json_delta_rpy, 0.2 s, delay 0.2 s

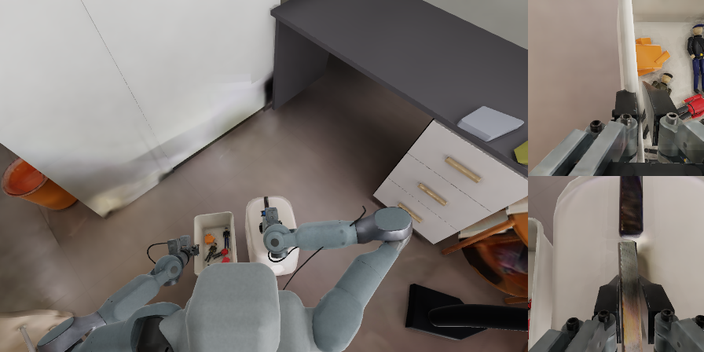R 410 -75 388, 50 7 -87, 14 -99 0, 15. L 362 260 216, 52 -14 -84, 7 -98 20, 8. Camera -6 -44 1542, 49 -1 -87, -1 -100 1

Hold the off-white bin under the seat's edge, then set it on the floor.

{"right": {"position": {"x": 2.5, "y": -26.8, "z": -1.1}, "grip": 0.00}, "left": {"position": {"x": -1.9, "y": 2.2, "z": -23.8}, "rotation": {"roll": -0.6, "pitch": 0.0, "yaw": -0.3}, "grip": 0.00}}
